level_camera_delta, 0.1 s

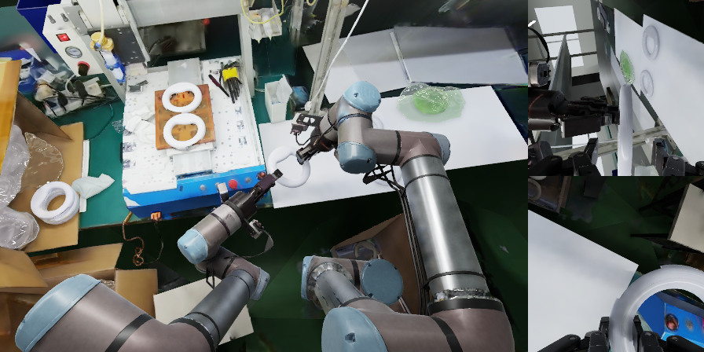R 124 797 433, -31 95 3, -79 -24 -56, 26. L 31 774 355, 67 21 71, -30 96 -1, 59. Camera 1033, 0 91 42, 100 0 0

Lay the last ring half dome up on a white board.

R506484508500500500474 L491485492500500500501
